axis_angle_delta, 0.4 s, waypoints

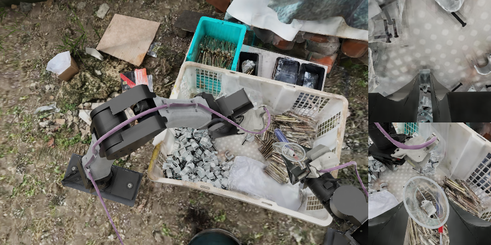R 196 -114 405, 65 71 -27, 74 -68 1, 46. L 228 82 249, 2 -26 -96, -93 -36 8, 13. Camera 58 16 1224, 17 18 -97, 27 -95 -13

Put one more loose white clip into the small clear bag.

right position: 0.0 0.0 0.0; rotation: -0.57 -0.66 -0.49 0.1; gripper: 4.5
left position: 0.6 -0.7 2.1; rotation: -0.81 -0.57 0.16 3.1; gripper: 0.9
